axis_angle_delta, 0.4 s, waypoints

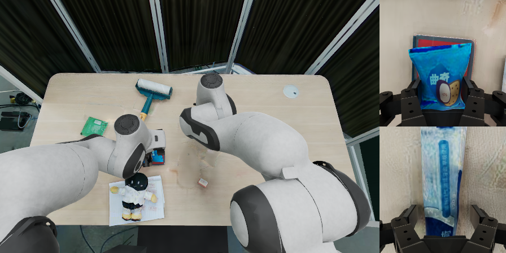R 625 -68 19, -2 -1 -100, -100 3 2, 67. L 460 155 33, -1 -2 -100, -98 -19 2, 47. Camera 253 -22 905, 37 2 -93, 7 -100 1

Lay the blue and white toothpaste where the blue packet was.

right position: 0.8 0.3 -0.5; rotation: 0.36 -0.91 0.19 1.1; gripper: 0.1
left position: 0.2 0.2 -0.5; rotation: 0.78 -0.54 -0.30 1.5; gripper: 7.6
